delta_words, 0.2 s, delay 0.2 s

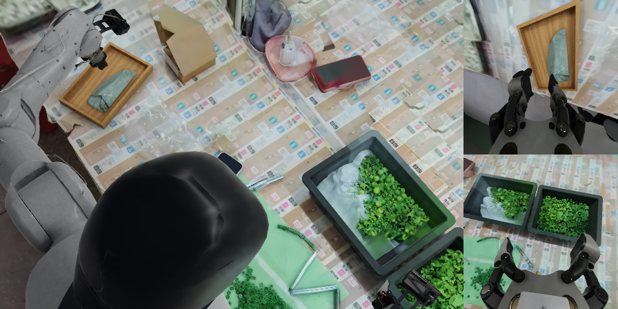R 374 1212 240, 57 58 58, 73 -3 -68, 121. L -367 1317 917, -3 94 33, 67 27 -69, 30. Camera 1451, 0 90 43, 100 0 0

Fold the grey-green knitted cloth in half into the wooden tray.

done
